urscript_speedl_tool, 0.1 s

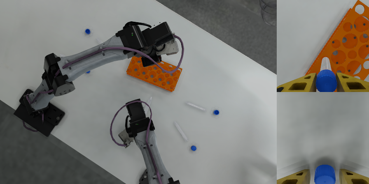R 13 958 -55, 0 100 -1, -63 1 78, 32. L 64 829 217, 32 94 6, 22 -2 -97, 20. Camera 971, 0 100 9, 100 0 0

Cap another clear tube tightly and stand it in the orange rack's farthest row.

speedl(in_tool([0.000, 0.000, 0.000, 0.00, 0.00, 0.00]), a=5) # right
rq_move(215) # right
speedl(in_tool([-0.021, 0.000, 0.054, 0.00, 0.00, 0.00]), a=5) # left
rq_move(233) # left
